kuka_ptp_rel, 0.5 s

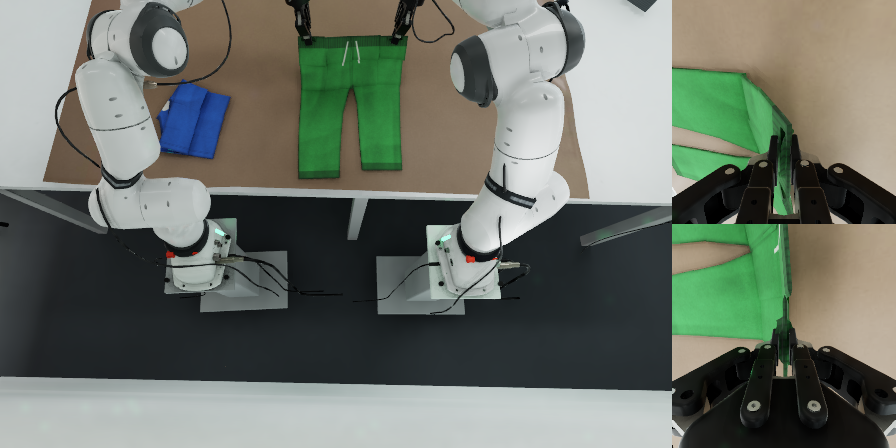R joints 30 27 -20 -90 25 101 -81, 578 -177 117, -30 22 -93, 95 -4 -32, 13. L joints 1 37 -38 -81 4 102 -120, 572 84 111, -32 -19 -93, 95 -4 -31, 13. Camera -266 -4 1055, 27 -1 -96, 2 -100 1

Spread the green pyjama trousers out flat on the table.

R: PTP_REL {A1 -4.08, A2 10.37, A3 1.77, A4 13.40, A5 1.08, A6 -4.05, A7 0.47}
R: GRIP(3.8)
L: PTP_REL {A1 -5.20, A2 11.06, A3 2.83, A4 16.71, A5 2.15, A6 -6.00, A7 1.28}
L: GRIP(3.8)
